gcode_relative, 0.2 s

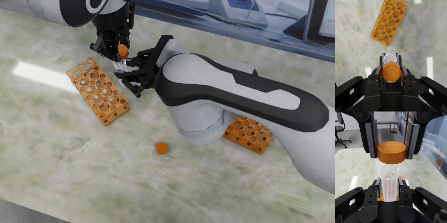R 489 165 242, 11 89 -43, 99 -12 0, 27. L 493 165 321, -2 -3 -100, 99 -15 -1, 32. Camera 172 -50 872, 36 12 -93, 31 -95 0

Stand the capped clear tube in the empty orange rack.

T1 G91 G1 X0.9 Y0.2 Z0.2 A0.0 B0.0 C0.0 S0.4
T2 G91 G1 X-0.7 Y0.4 Z0.0 A0.0 B0.0 C0.0 S0.0
